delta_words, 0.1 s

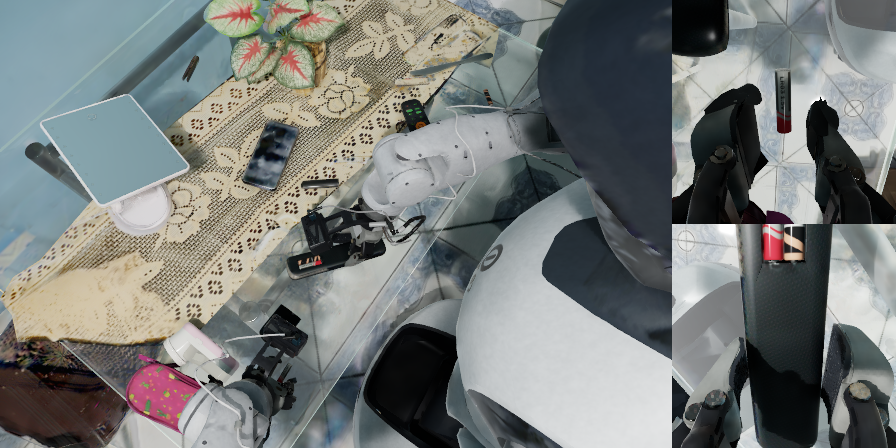R 19 903 316, -36 90 -26, -28 16 95, 48. L -100 926 83, 20 92 33, 85 0 -52, 27. Camera 947, 0 92 38, 100 0 0

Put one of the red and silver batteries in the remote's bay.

R right 4 up 5 away 5 tipnear 7 cw 7 tipright 1 close 15 L left 1 down 8 near 1 tipaway 0 close 12
